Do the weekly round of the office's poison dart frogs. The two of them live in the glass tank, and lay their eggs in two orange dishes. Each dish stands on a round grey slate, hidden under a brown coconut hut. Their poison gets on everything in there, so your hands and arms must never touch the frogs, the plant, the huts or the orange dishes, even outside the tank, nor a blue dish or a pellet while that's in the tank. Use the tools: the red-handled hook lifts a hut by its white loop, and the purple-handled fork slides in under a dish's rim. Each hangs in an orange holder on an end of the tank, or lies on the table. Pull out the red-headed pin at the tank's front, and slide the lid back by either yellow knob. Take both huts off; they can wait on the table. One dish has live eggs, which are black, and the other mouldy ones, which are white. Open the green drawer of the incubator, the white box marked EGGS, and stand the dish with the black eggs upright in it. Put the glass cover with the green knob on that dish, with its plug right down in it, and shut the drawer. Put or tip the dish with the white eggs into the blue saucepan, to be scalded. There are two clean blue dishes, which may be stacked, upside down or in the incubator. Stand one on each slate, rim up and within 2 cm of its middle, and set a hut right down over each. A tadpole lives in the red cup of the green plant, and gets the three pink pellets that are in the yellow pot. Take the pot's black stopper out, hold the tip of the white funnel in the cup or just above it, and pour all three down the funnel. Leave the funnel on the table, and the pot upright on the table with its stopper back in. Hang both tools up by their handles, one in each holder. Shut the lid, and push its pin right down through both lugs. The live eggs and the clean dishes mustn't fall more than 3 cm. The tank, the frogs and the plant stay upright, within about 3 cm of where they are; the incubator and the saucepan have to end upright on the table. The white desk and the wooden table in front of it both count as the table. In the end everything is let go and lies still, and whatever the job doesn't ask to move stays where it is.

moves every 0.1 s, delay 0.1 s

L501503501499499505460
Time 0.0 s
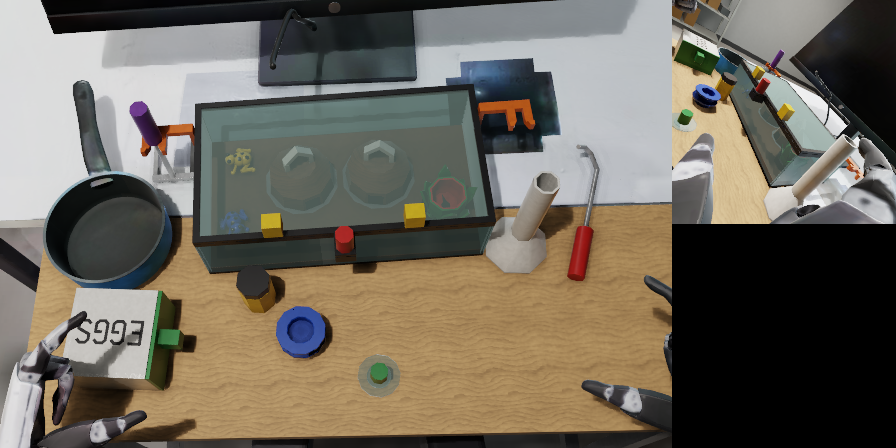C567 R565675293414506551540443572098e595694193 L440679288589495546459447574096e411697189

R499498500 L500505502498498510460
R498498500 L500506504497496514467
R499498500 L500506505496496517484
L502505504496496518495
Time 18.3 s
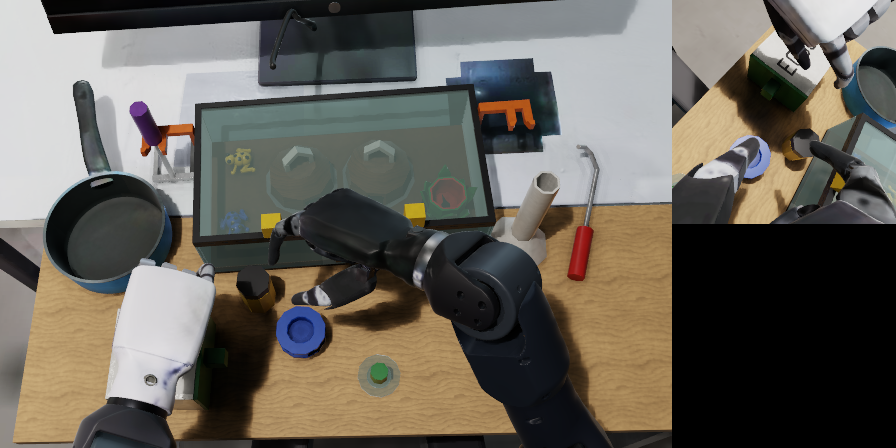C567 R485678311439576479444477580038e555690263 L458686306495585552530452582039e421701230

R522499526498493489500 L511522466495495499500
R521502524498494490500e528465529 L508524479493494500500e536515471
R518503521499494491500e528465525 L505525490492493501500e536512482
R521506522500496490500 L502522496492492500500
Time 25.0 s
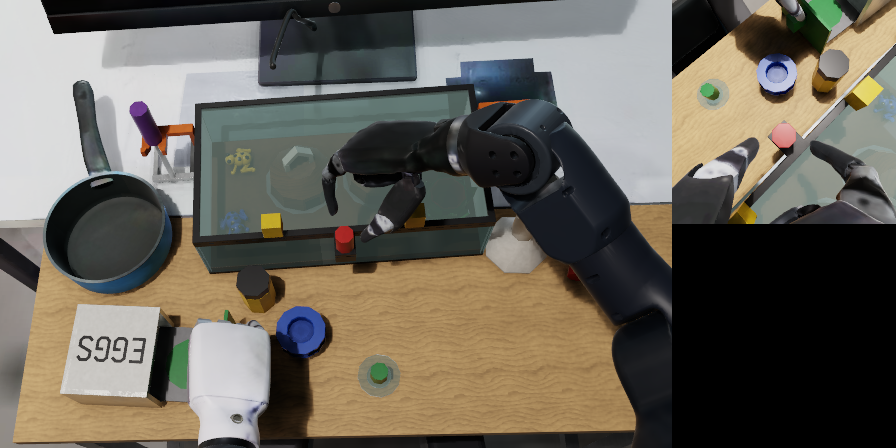C567 R500683327467586462425501567038e572662283 L468703296481593532513470594032e457710214

hold
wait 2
L500491503504504498506
L500482507507507496506
L497471511511509495505
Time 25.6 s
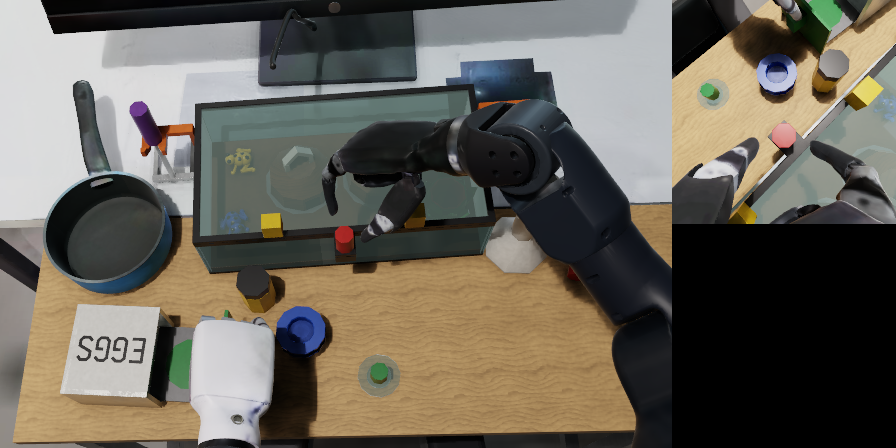C567 R500683327467586462425501567038e572662284 L470700296486593535516467593034e456710216

L496465514513511495500
R500500501e506493502 L496462515514512495500
R499501501e506492502 L495462515514511494500
R502500503 L496466518510512493500e455488530
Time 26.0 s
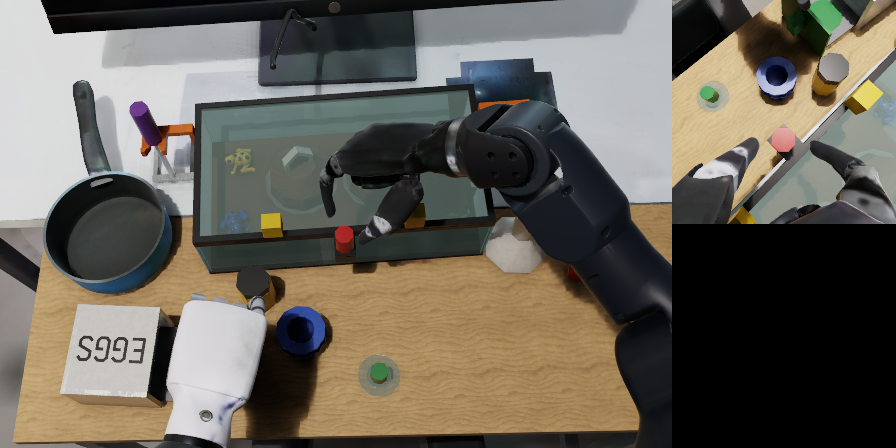C567 R500683327467586461425501566038e572661284 L472688301503586550528451583035e445709223

R500499502 L496471522506513494500e452484535
L495480527500513496500
L496489530494512496500
L496493531490509495500
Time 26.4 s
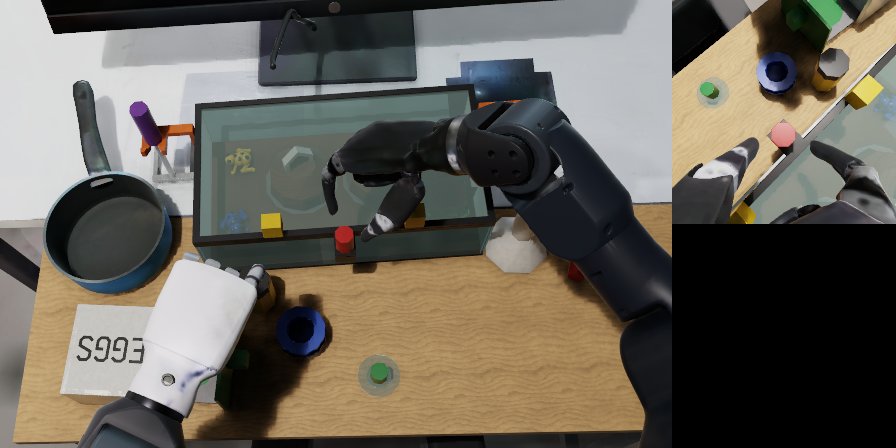C567 R500683328467587462425501566038e573660284 L474680307523584549539446575035e431703235

L497494530488507494500
Re505494501 L498494527486505493500
Re505494501 L498495526485503492500e484475532
R503500501 L499496524485501491500e485476528
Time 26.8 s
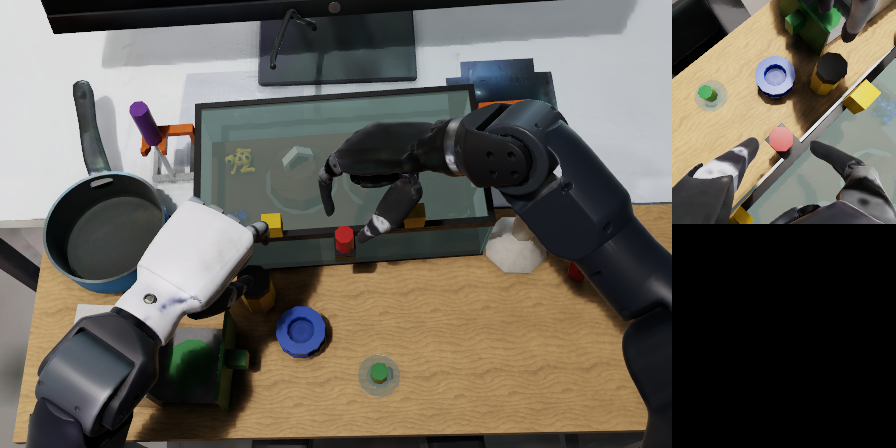C567 R500683327467586462425501566038e573659284 L475679317538588528543456579035e425696248

L499499521485500493500
L501502518484498493500
L501503516483497492500
L501504514483496492500e496484517
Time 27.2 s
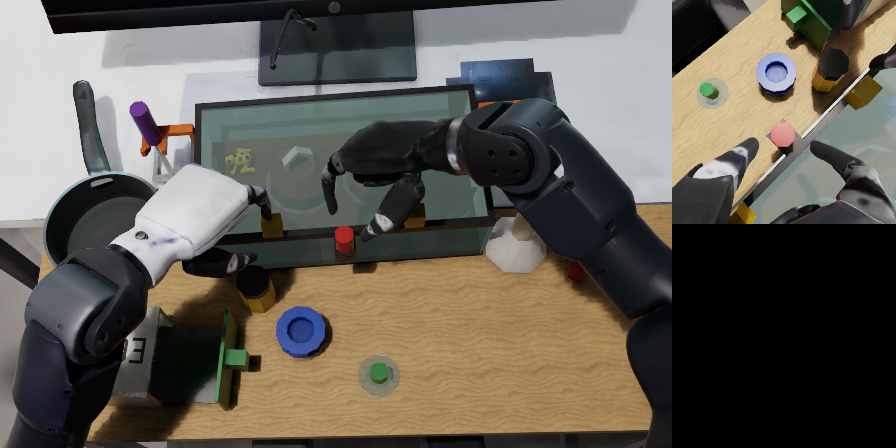C567 R500683328467586462425501567039e574659284 L475680324547588508539471588035e423689257

L501504513485496493500e494484515
L498503510491497498500
L498501509492497498500
L500502507491498496500
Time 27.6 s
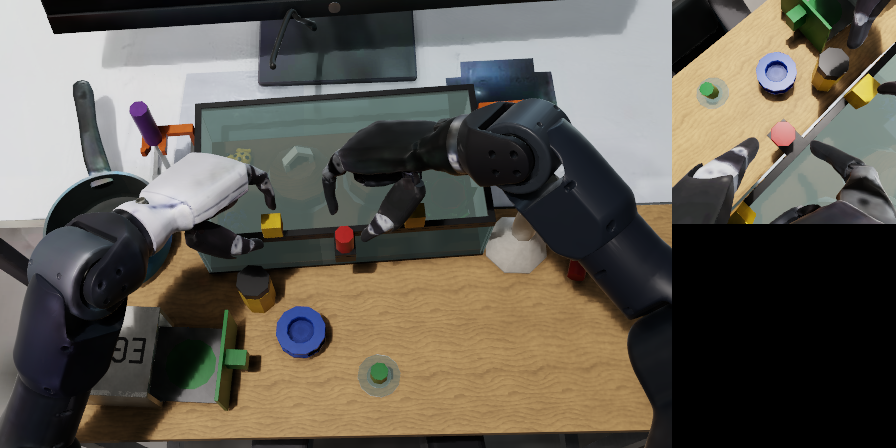C567 R500683328467586462425501567039e574658284 L476682328554584494533485593035e422685262

L500503508490498495500
L500502506492498496500e496492506
L501501506492497496500e495491507
L499503507491497497500
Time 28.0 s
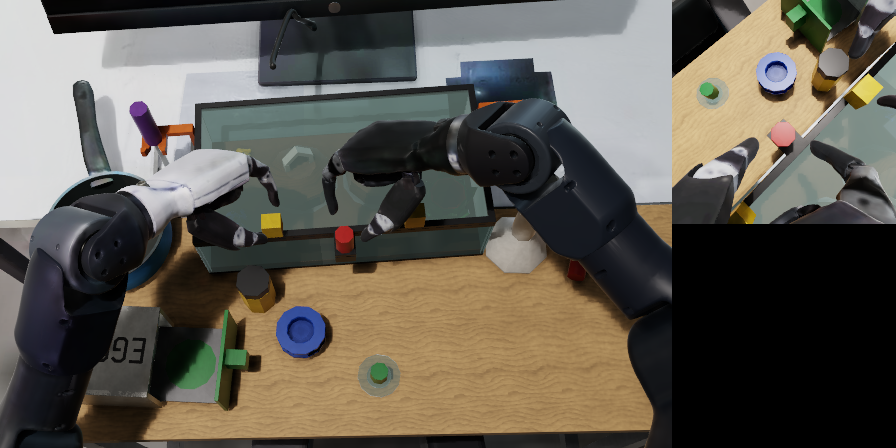C567 R500683328467586462425501567039e574658284 L478683329560578484531496595035e423682265

L497502507495498498500
L498500504
hold
hold
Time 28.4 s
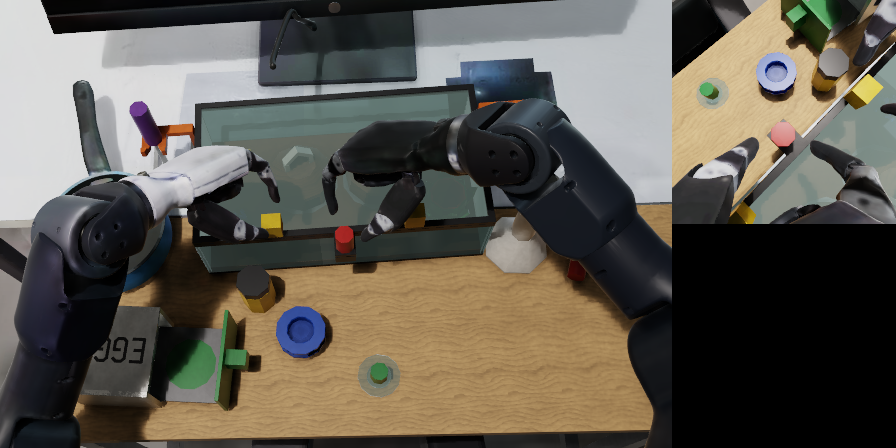C567 R500683328467586462425501567039e574659284 L477684331562577481529500596035e423681266

hold
R497507498
R495514496
R495519494 L500508500500500501496
R495521493 L501516500
R497514495 L501519500
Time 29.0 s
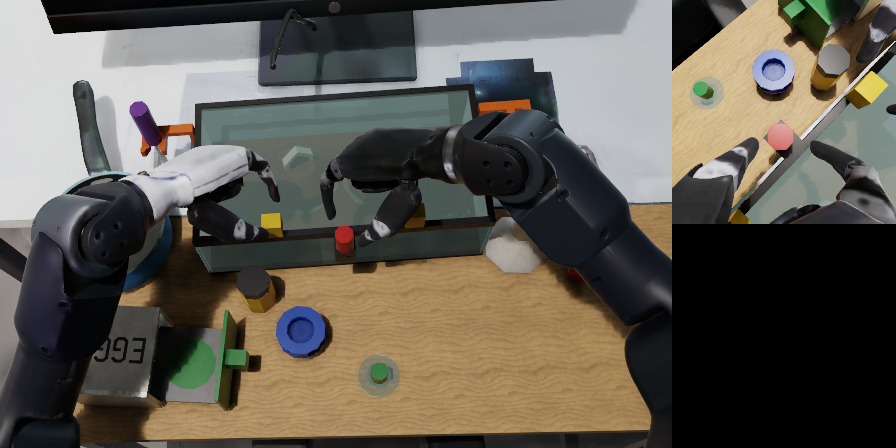C567 R499687327467587463426501567039e574660284 L477684331561577482529499596035e423681266

R498507497 L500522499e497506492
R499502498500500500460 L501515499e497503495
R499501499501500500460 L500508498
R500501499501500500486 L499502500
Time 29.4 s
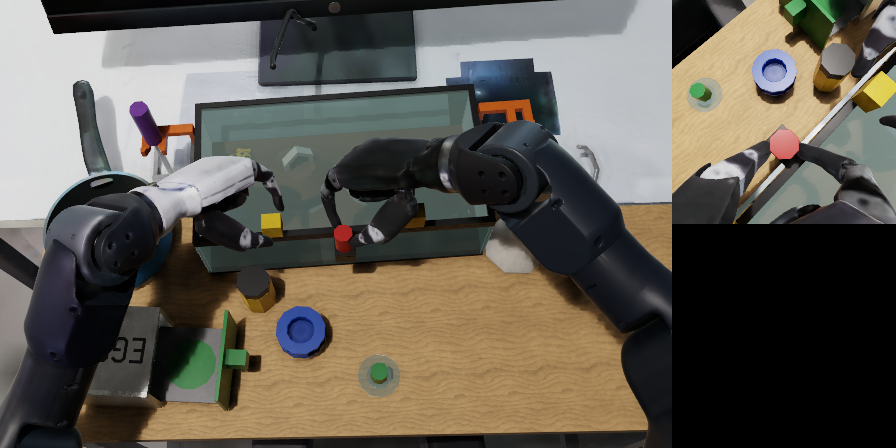C567 R499689326467586462426501567019e574662283 L478690331561577481529500596035e422683264

R500501500500500500485
R500501500500500500485
R499501499500500500485
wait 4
R500492500
R501485501
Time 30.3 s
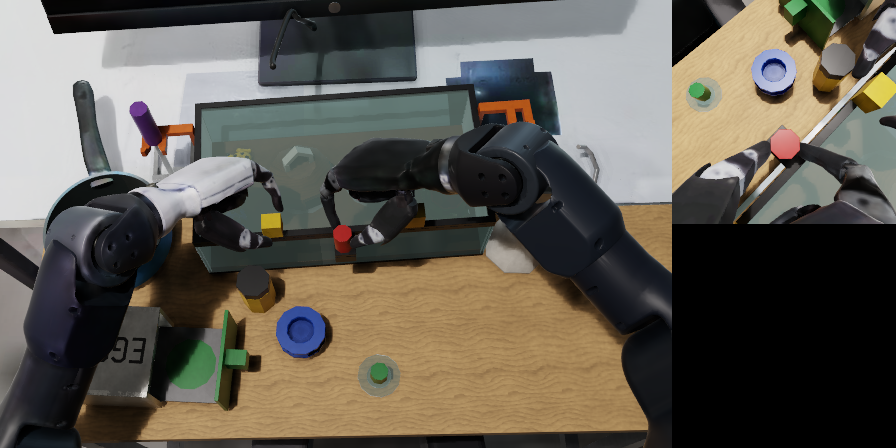C567 R499689326466587463426500568019e574662283 L477691331561577482529500596035e422683264

R501482501
R501483501
R501485500
R501487500
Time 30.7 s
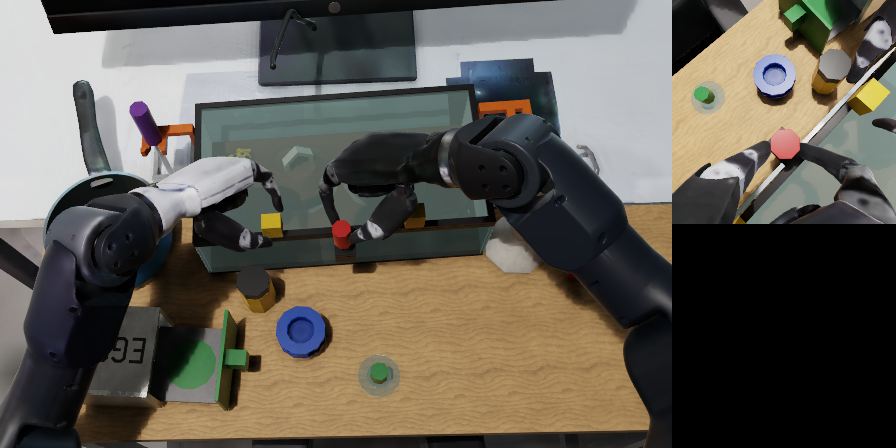C567 R499686326467587462426501568019e574661284 L477691331561577481529500596035e422683264

R501487500
R501488500
R501488501
R501488501
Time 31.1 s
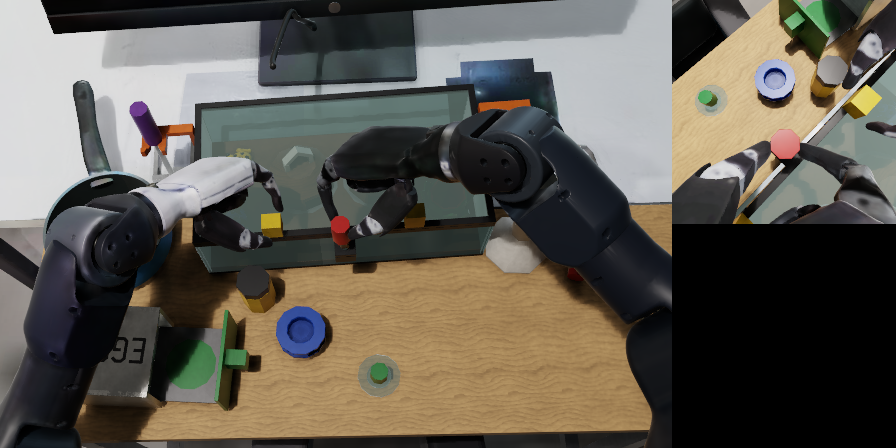C567 R498682326467586462426501567019e574659284 L477691331561577481529500596035e422683264

R501491501
R502493501
R502496500
R502496500
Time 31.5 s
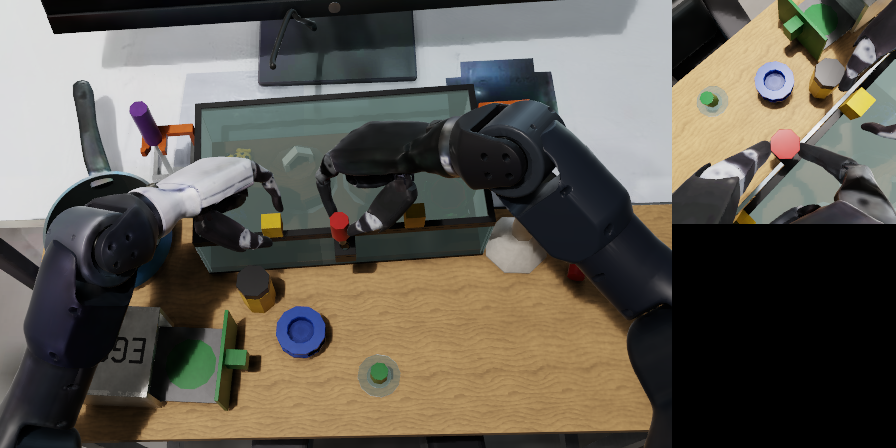C567 R498680326467587463426501567019e574658285 L477691331561577481529500596035e422683264

R502496500
R502497501
R501498501
hold
hold
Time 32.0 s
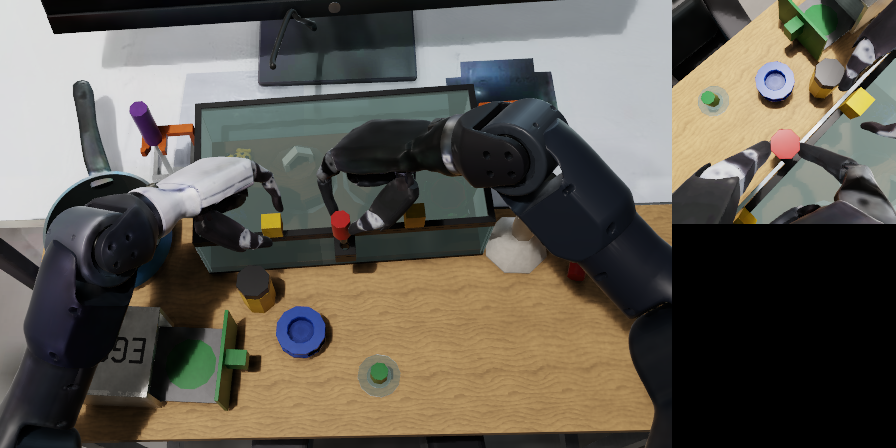C567 R499680326467587463426501567019e574658285 L477691331561577481529500596035e423683264

hold
L500499506500497500485
L499498512500496499485
L499498523500493499495
L498498532500490500500
L499498538500488500500
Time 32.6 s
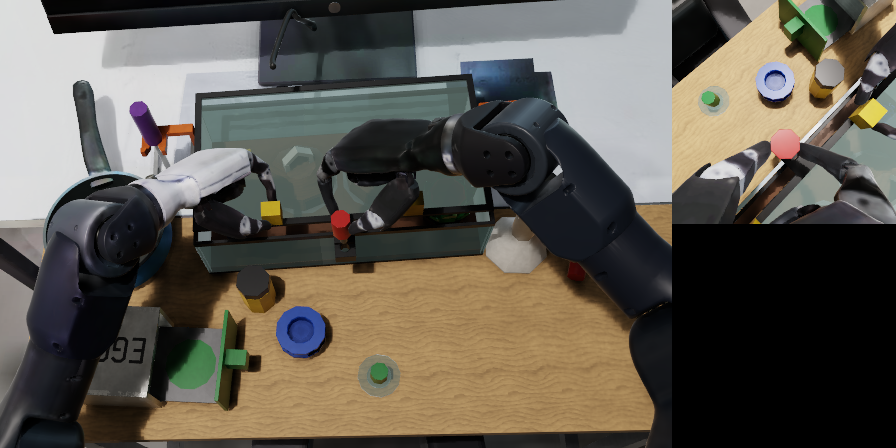C567 R499680326467587463426501567019e574658285 L477691337563576485523500597021e424682266

L499497539500487500500
L500497535500489500500
L501497535500489500500e527492516
L501497538501489499500e531490517
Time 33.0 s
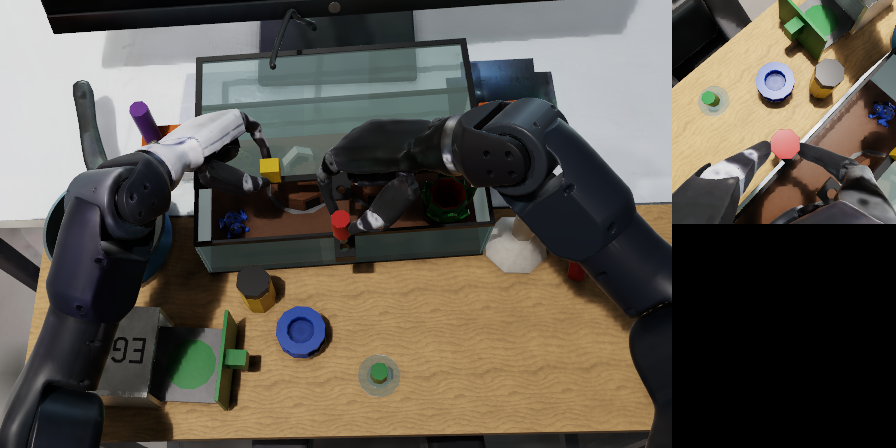C567 R499680326467587463426501567019e574658285 L475692351563577495507501600021e430678272

L504496534500490498500
L504496534500490499500
L504495537501490499500
L504495532501491499500
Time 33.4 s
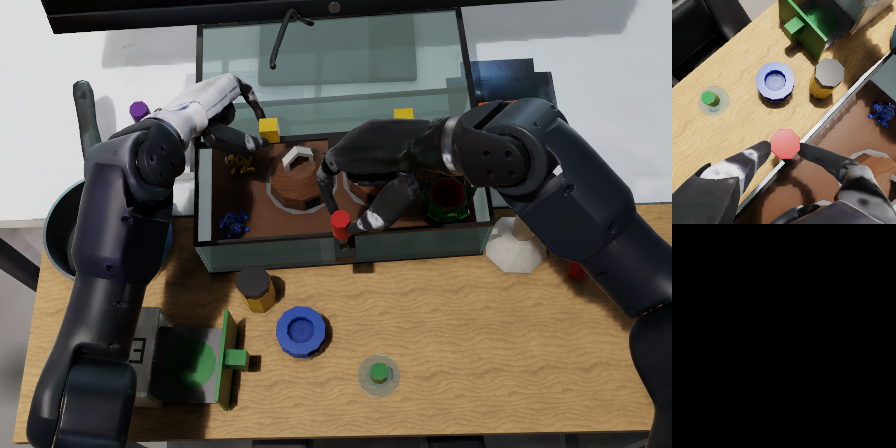C567 R499680326467587463426501567019e574658285 L474692365564577505492500600021e439673278

L505494527500493500500e525479516
L505495526500493500500e525476516
L506494523500493498500
L506494519500495499500
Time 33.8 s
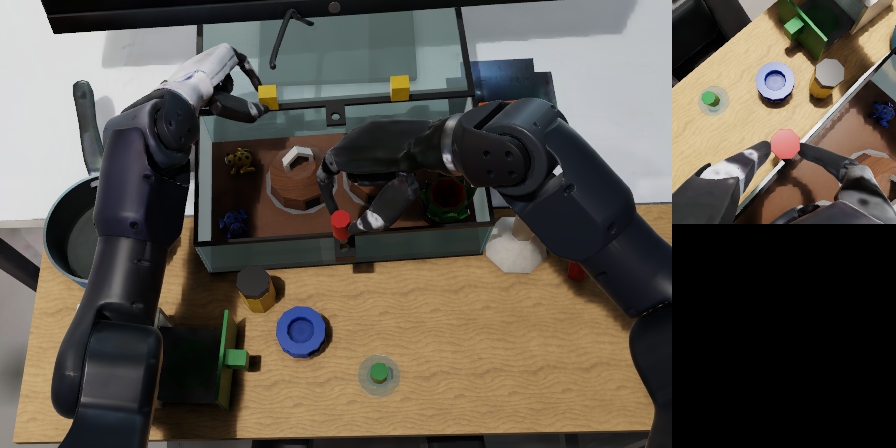C567 R499680326467587463426501567019e574658285 L473692375563577513480500598021e446665284

L506494511501498499520
L507494504501500499520
L505496501500501499510
L503498501
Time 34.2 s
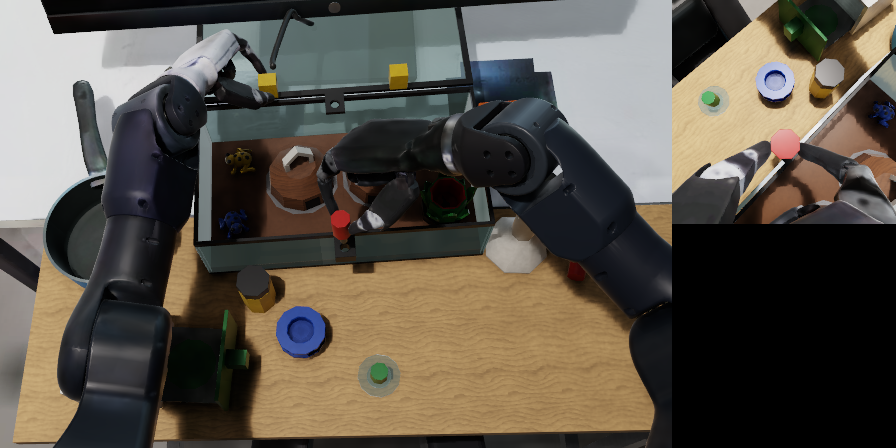C567 R499680326467587463426501567019e574658285 L474691379562577515477500597032e449660286

L502498501
L502498501
L501491500501500500500
L499483500500499501500
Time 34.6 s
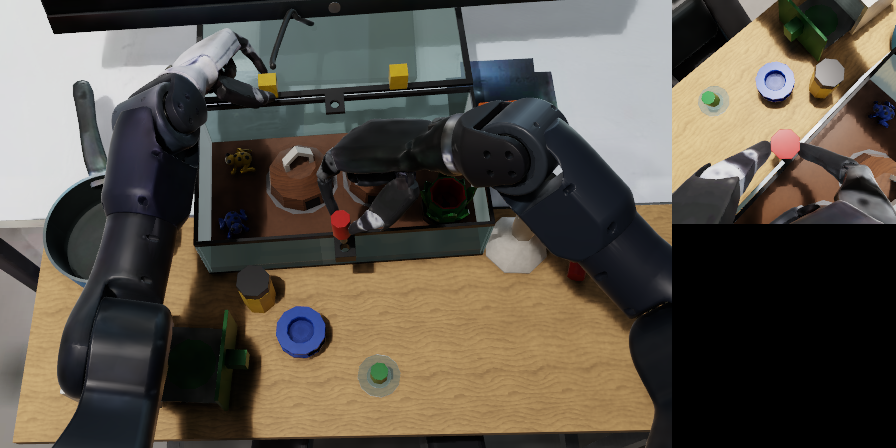C567 R499680326467587463426501567019e574658285 L474690379563576515477500597033e449659287

L499480500
L499480501
L499487501
L497494501
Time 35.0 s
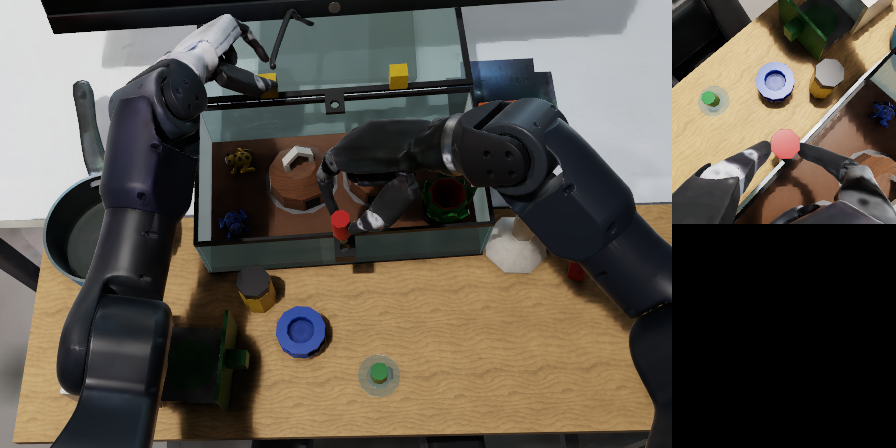C567 R499680326467587463426501567019e574658285 L475684379563576515477500597033e449658287

L497500500
L497501499e503501500
L498501499e504501500
L502500500
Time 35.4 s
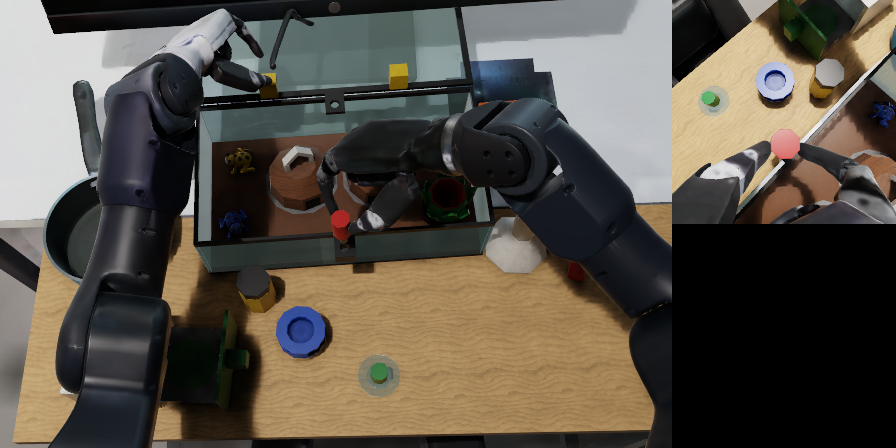C567 R499680326467587463426501567019e574658285 L473682380561577516476499597033e449658287

L503501499
hold
hold
hold
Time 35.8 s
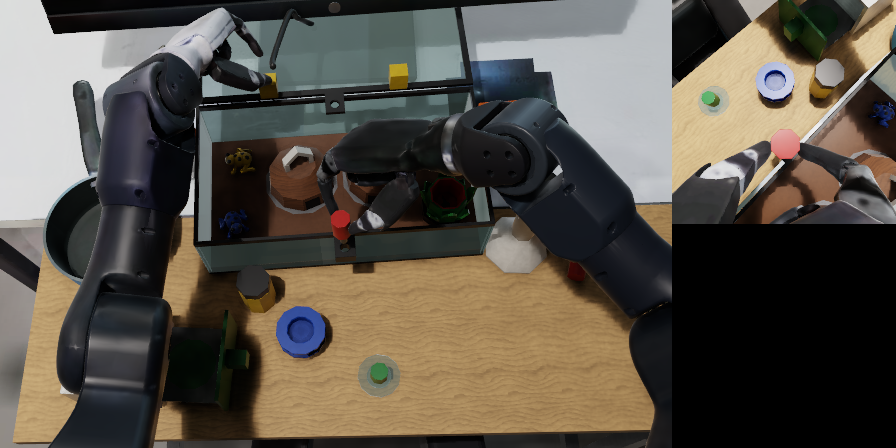C567 R499680326467587463426501567019e574658285 L474682380562577516476500597033e449658287

hold
hold
hold
R501503500
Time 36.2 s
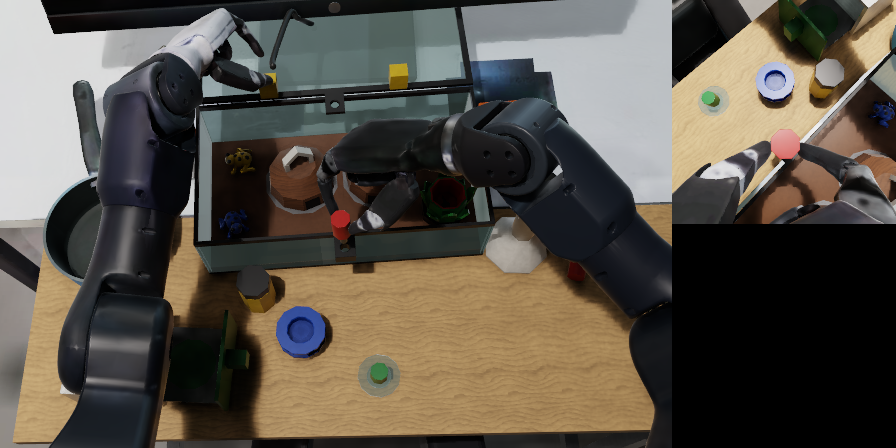C567 R499680326467587463426501567019e574658285 L474682380562577516476500597033e450658287

R501506500501500501490
R502508500502500502490
R502507500
R502507500501501502490
R502507500502501503490
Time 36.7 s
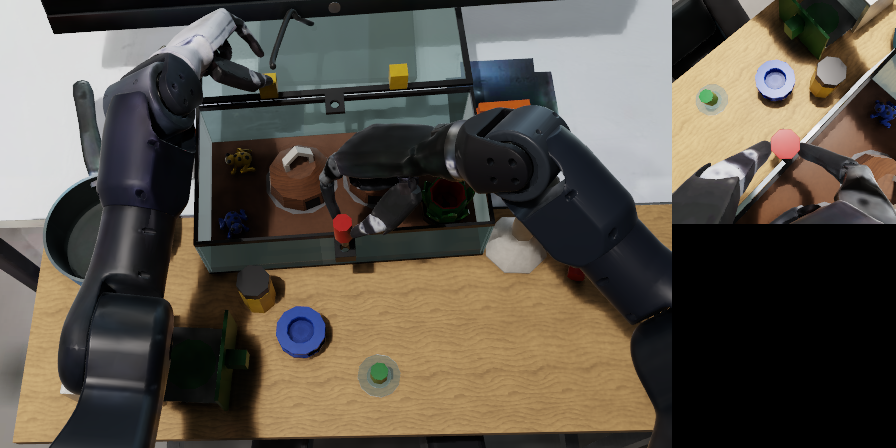C567 R499682326465586464426498567019e575660284 L474682380562577516476500597033e450658287

R502507500
R502505500
R501502501
R500504501
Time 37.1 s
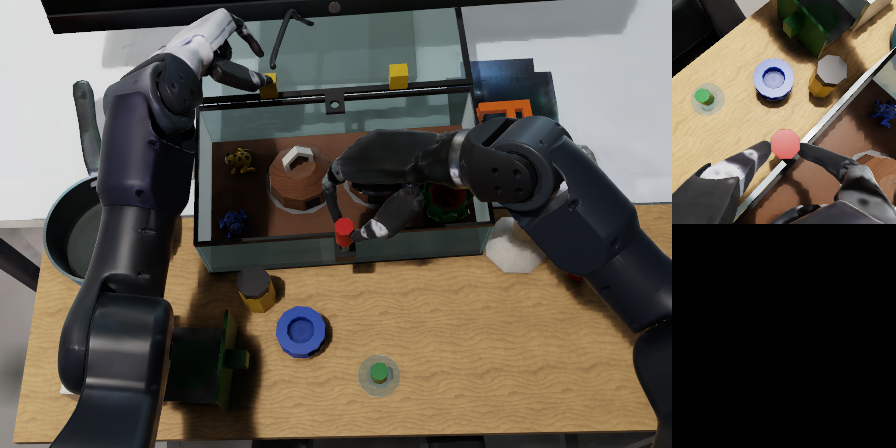C567 R499683326463586464426497567019e576661282 L474682380562577516476500597033e450658287

R500506501
R499508500
R499509500
R499508500
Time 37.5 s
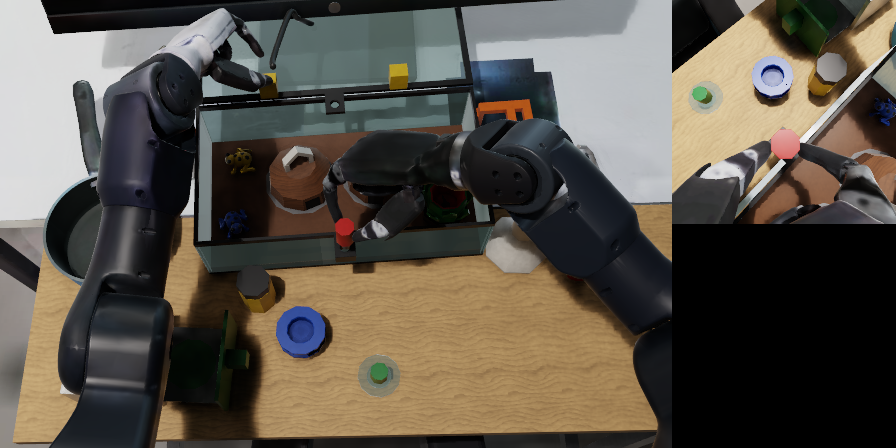C567 R500684326463586465426496568019e576662282 L474682380562577516476500597033e450658287

R499508500
R499509500
R500508500
R499508500
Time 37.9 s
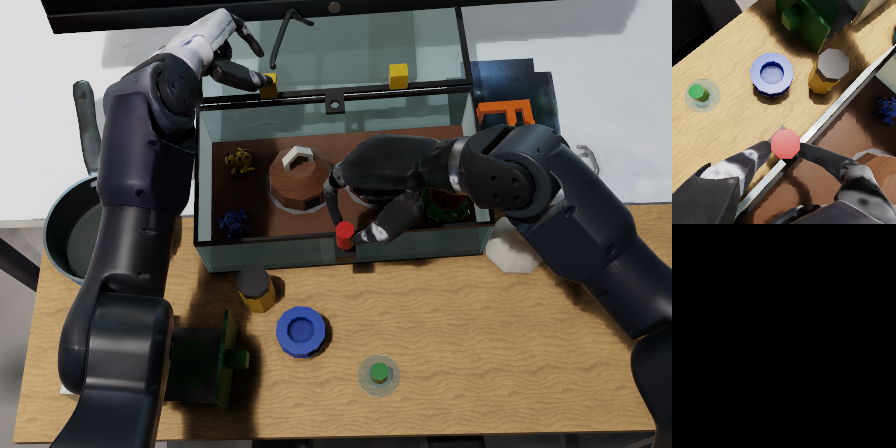C567 R500687326463586465426496568019e576663282 L474682380562577516476500597033e450658287

R499509500
R499508500
R500509500
R500509500
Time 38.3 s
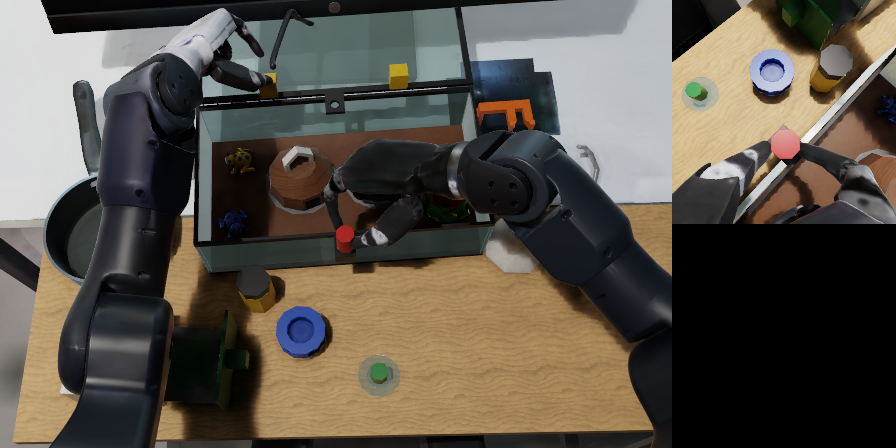C567 R499689326463586465426496568019e576664281 L474682380562577516476500597033e450658287

R499508500
R499505500
R500503500
R500503500
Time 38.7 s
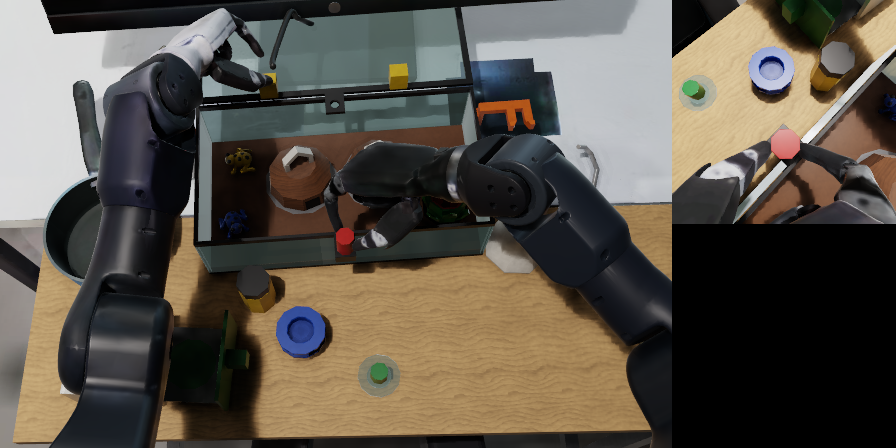C567 R499691326463586465426495568019e576665281 L474682380562577516476500597033e450658287

R500503500
R500503500
R500503500
R500502499
R500502500
R500502500500499499529
R500502499500499499529
R500502500499500500520
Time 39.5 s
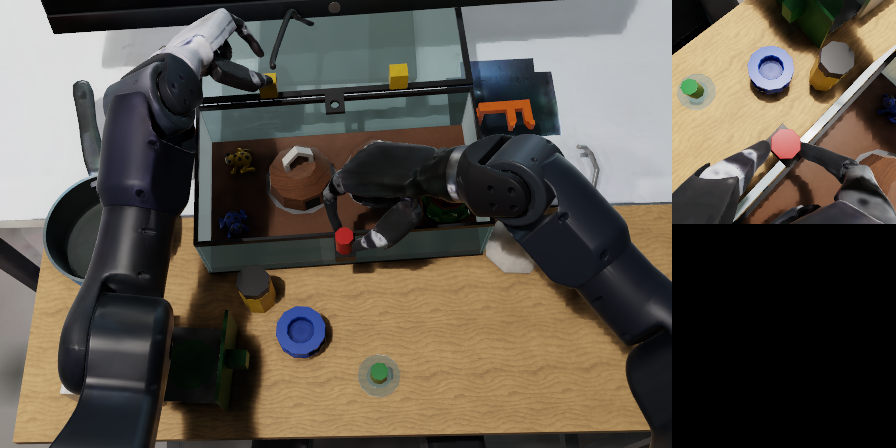C567 R499692326463586466426495567028e575665281 L474682379562577516476500597033e450658287

R499497500500500501506
R499497500
R500497500
R500498500
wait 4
R503485503
R506471506
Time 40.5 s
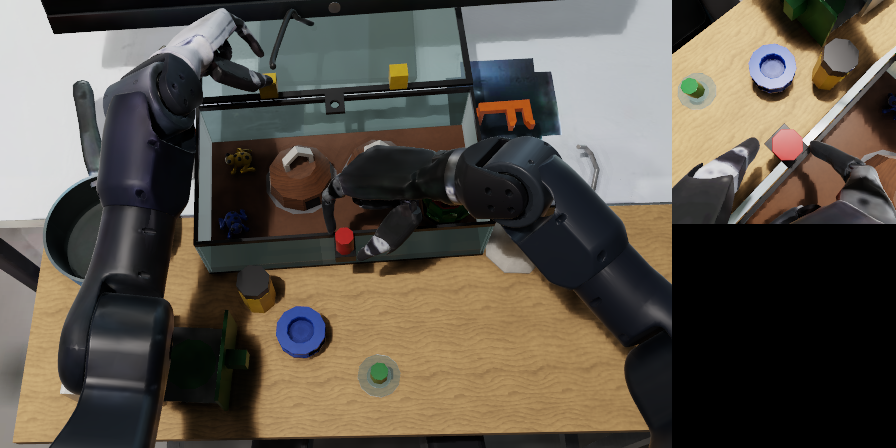C567 R499692326463586464426496567038e575665281 L474682379562577516476500597033e450658287

R506474507
R512476504508499495500
R517476497513497491500
R528484492517496490500
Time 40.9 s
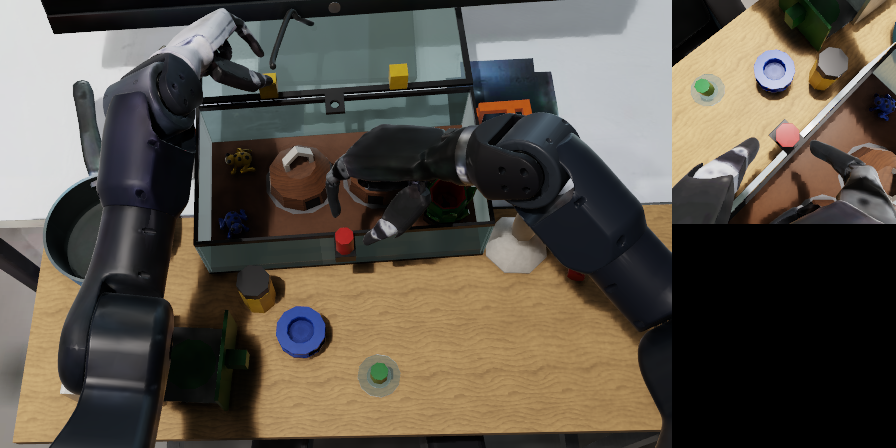C567 R503681326468590470424495565038e580660282 L474682379562577516476500597033e450658287

R535493490517495491500
R527501493510498494500 Le507501500
R529504492510499493500 Le508501500
R533502489513497492500 L504499500
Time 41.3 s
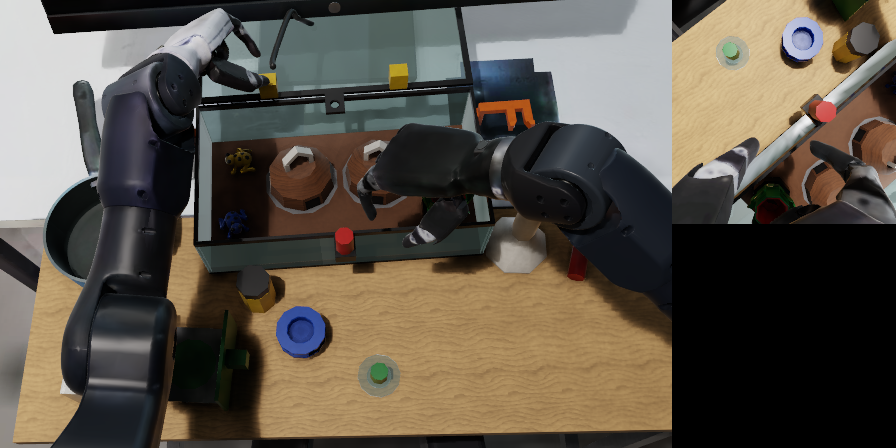C567 R512678323478596485420491560038e588657279 L473683380561577516476499597033e450658287

R526501491509497494500
R529502493510498493500 L498501500
R533501490514497492500
R526500491510498494500
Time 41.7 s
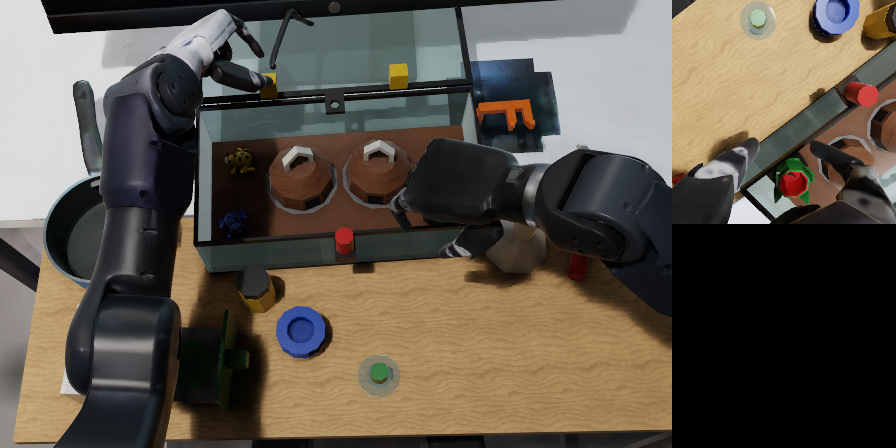C567 R522678320487599500417489554038e597655275 L474683379562577516476500597033e451658287

R529502492510498494500
R533502492514497492500
R526502492509498494500 Le508500500
R529503497509498493500e524485483 Le508500500
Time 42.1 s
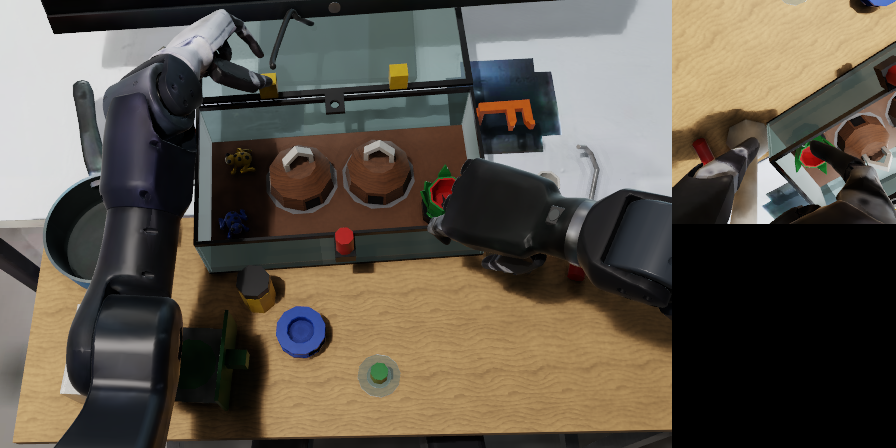C567 R533678316497599517413489548038e607653267 L473683379561578516476499597033e452659287

R534501502514496491500e527481479 L504498500
R542501506515497489500 L496489497500501498511
R543502510514498490500 L488481495500502497511
R530503507509499493500 L487483497501500498508
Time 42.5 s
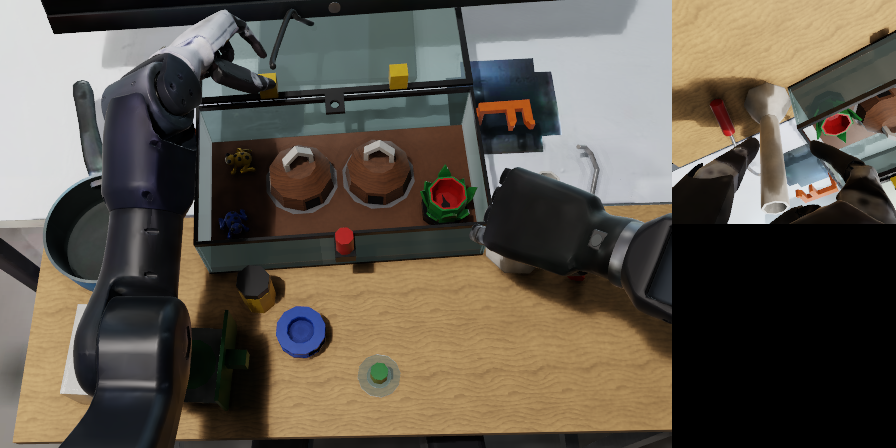C567 R544678318505594535410489541038e615648261 L475681378564576513478501598038e453659287

R526503505507499494500e516479486 L480479497502499498505
R526502506509497494500e517475485 L478474493501501497500
R531501508510498492500 L475472493501501496500e492497501
R532500509511499492500 L467476492502500495500e488500499
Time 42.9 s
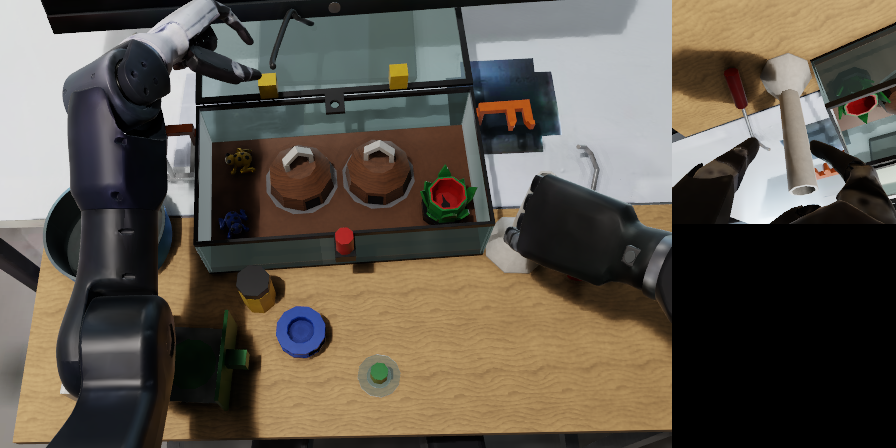C567 R553679320510588547407492536038e621643255 L470672375568572511482502598041e449658287

R531501508511498493500 L465480488502501493500
R529504505509498493500e512480484 L463484488502502494500
R529510506509499493500e510481486 L458497487501501494500
R529513508510498493500 L456504486501501493500
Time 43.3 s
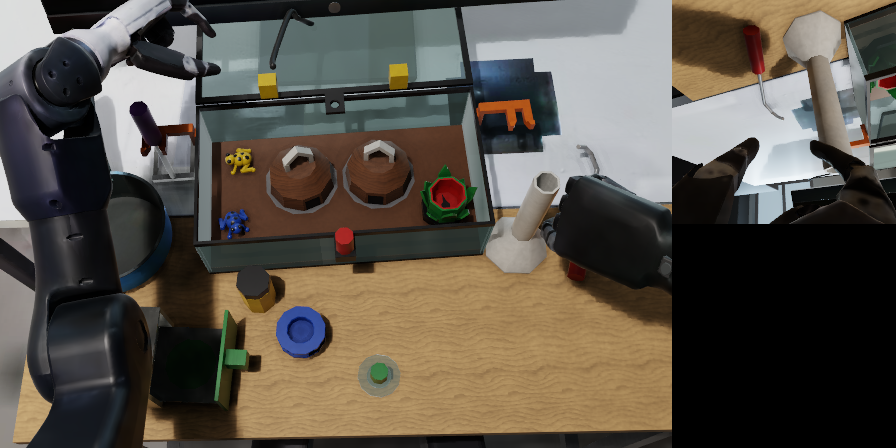C567 R563679323516578560405495531038e625639249 L461663371575565509487501599041e442659286

R527514508510498494500 L456509485500501493500
R517528502505500496500 L458515486500501494500
R508539498501500498500e499512499 L462520487500500494500
R501544496500499499500e496515502 L465525487499500494500e471511485
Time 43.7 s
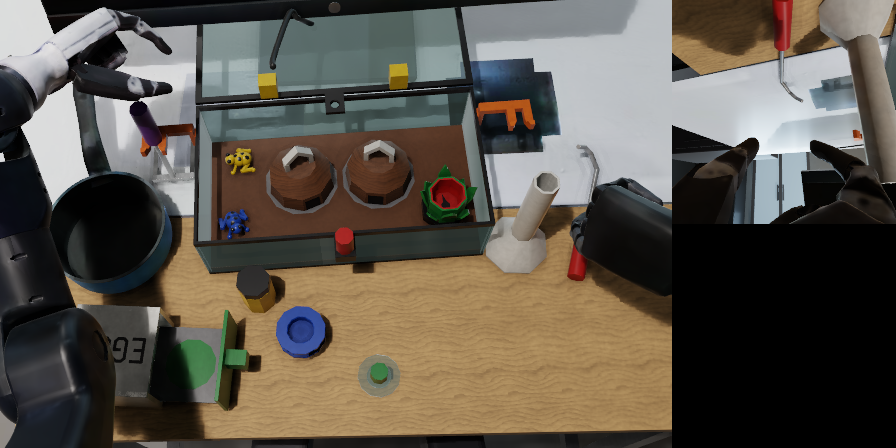C567 R571687327520568571404498529038e626639245 L447666365583556506493499600041e432662283

R499530497 L474520491498500497500e475508488
R498528498500500500500 L474521494498498501500
R499529499501500499500 L479517495500499500500
R499531498 L483514496501499499500
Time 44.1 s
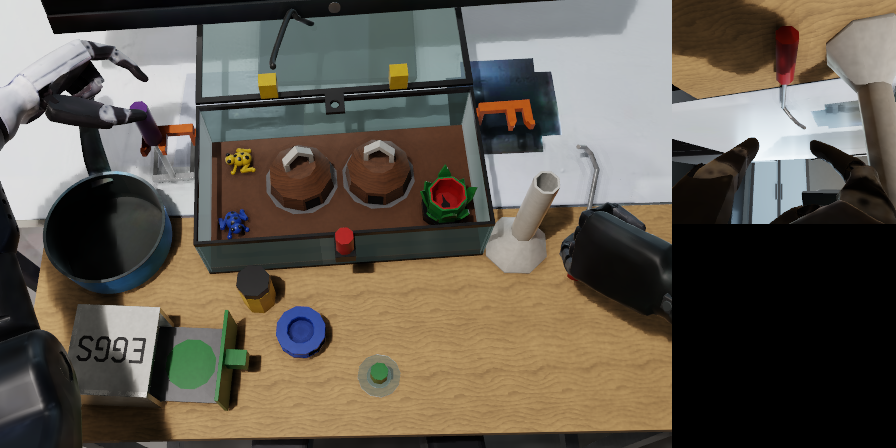C567 R571697327521566572404500528038e625643246 L441671362585552504495500600041e425665279

R498528497500499500500 L484513497500499499500
R498519498 L487509498e488501494
R499516498 L491505499e489501495
R499513499 L491507499499498502500
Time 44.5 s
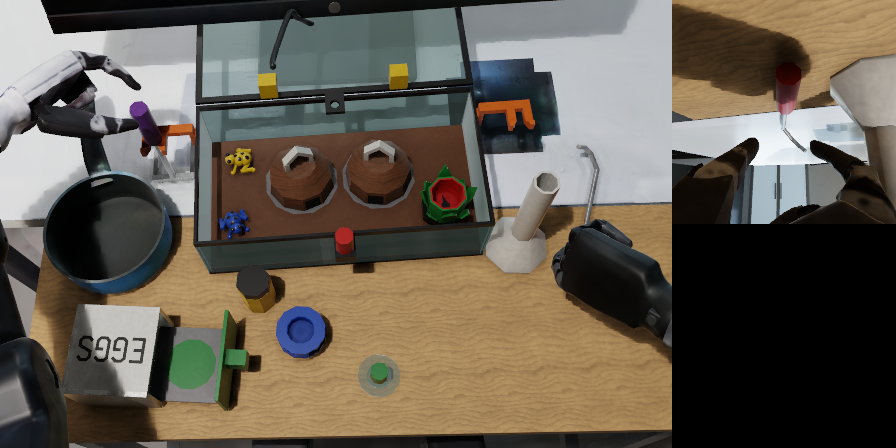C567 R571705326521566572404500527038e624649246 L439674361587549503497499600041e422665278

R499512499 L493505500
R499511499 L494502501
R499510499501499500500 L494502501
R500510499 L495501501
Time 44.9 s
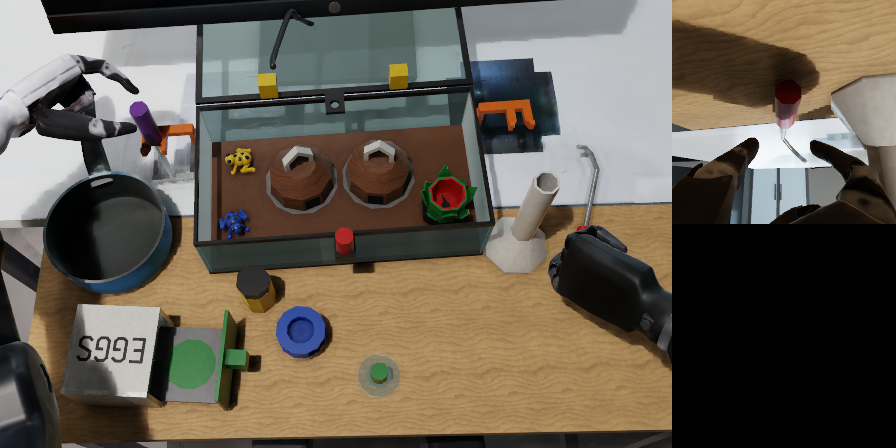C567 R571709326520566573404500527038e623651246 L438675360587549503496500600041e421665277

R500510499 L496501501e493500497
R500508499 L497501500e492499496
R499505499 L496503499
R499503499 L498502500
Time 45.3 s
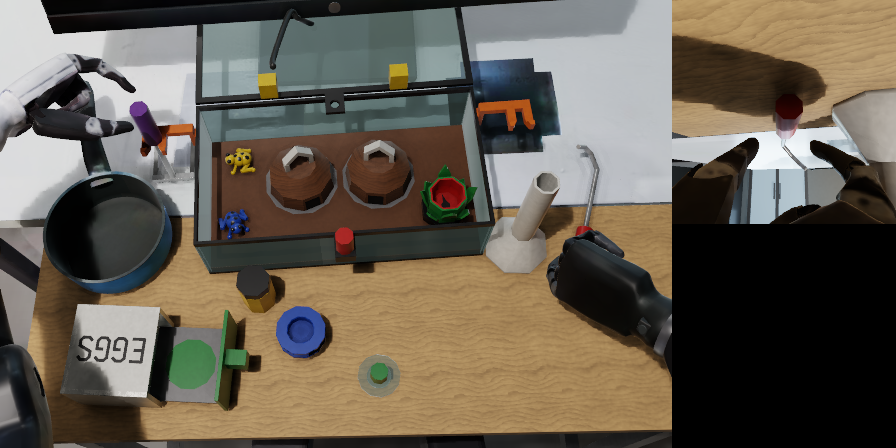C567 R571712326520565573404500527038e622653246 L437675361587550504495500600041e419665276

hold
hold
hold
hold
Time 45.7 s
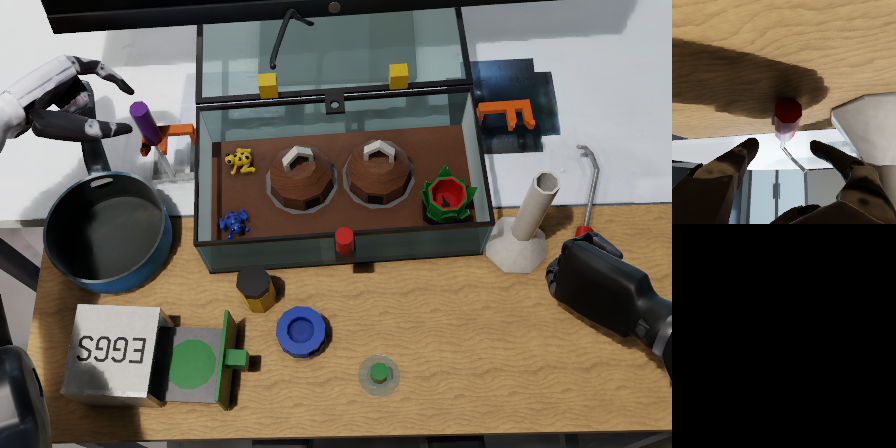C567 R571712326520565573404500527038e622653246 L437675361586550504495500600041e419665276

hold
hold
R501506503
R502512506
